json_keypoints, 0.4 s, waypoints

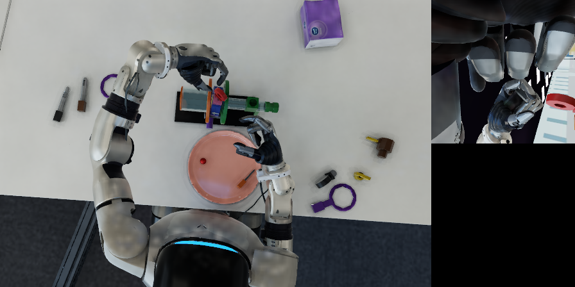R 244 -47 219, 2 96 28, -96 10 -28, 41, tips -15 -70 126, -15 -125 125, -1 -82 78, 13 -84 74, 29 -88 66. L 337 19 203, -61 -58 -54, 71 -70 -5, 15, tips 22 76 131, 19 103 129, 20 80 83, 32 82 74, 44 86 63. Camera 132 -11 899, 12 2 -99, 13 -99 0
{"right": {"points": [241.6, -162.7, 185.6, 273.0, -50.5, 227.6, 214.4, -44.5, 210.6], "thumb": [-15.0, -70.1, 126.2], "index": [-14.8, -124.6, 124.9], "middle": [-1.3, -82.3, 77.8], "ring": [13.1, -84.4, 73.6], "little": [28.5, -88.4, 66.3]}, "left": {"points": [409.7, 88.3, 268.3, 349.1, 6.6, 202.4, 324.4, 30.8, 204.2], "thumb": [21.9, 76.5, 130.9], "index": [19.4, 103.5, 129.4], "middle": [19.5, 80.1, 82.6], "ring": [32.1, 82.4, 74.2], "little": [44.3, 85.8, 63.2]}}

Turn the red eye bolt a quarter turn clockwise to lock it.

{"right": {"points": [241.5, -162.8, 185.5, 274.7, -50.8, 227.9, 213.0, -44.4, 210.1], "thumb": [-14.8, -70.6, 126.1], "index": [-14.6, -124.0, 124.9], "ring": [13.1, -84.4, 73.4]}, "left": {"points": [376.3, 46.2, 318.0, 344.9, -5.2, 212.4, 317.4, 21.6, 214.6], "thumb": [22.0, 77.0, 130.7], "index": [19.4, 103.1, 129.2], "middle": [19.5, 80.1, 82.5]}}
